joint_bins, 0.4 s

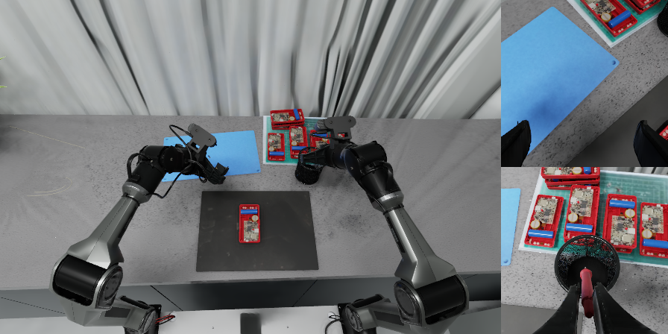R joints 13 81 -83 -5 57 8, 372 -202 196, 65 9 -75, 13 -99 -1, 8. L joints -21 87 -80 -19 51 25, 371 106 147, 52 -45 -73, -64 -77 1, 80. Camera -95 18 821, 56 -2 -83, -1 -100 2

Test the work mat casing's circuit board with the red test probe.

155 106 135 118 137 147 0 128 128 128 128 128 128 203
